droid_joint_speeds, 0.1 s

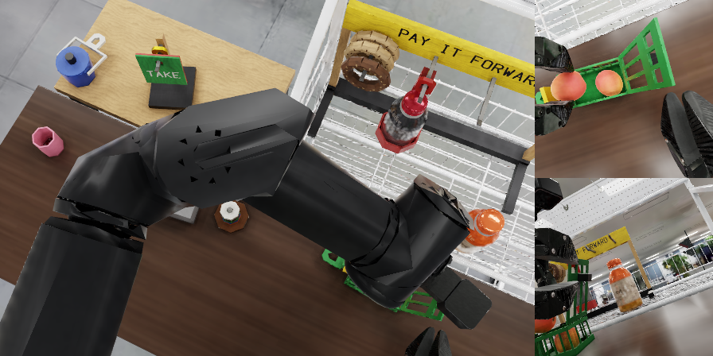R joints 24 -32 52 -113 -134 -35 53, 311 -130 97, 100 4 7, 5 39 -92, 24. L joints 79 174 59 -100 58 56 -28, 373 -14 60, 0 0 -100, -93 37 0, 30. Camera 190 89 985, 27 12 -96, 40 -92 0

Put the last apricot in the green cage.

[0.00, 0.00, 0.00, 0.00, 0.00, 0.00, 0.00, 0.73, 0.12, 0.00, 0.02, 0.03, -0.09, 0.02, -0.01, 0.73]
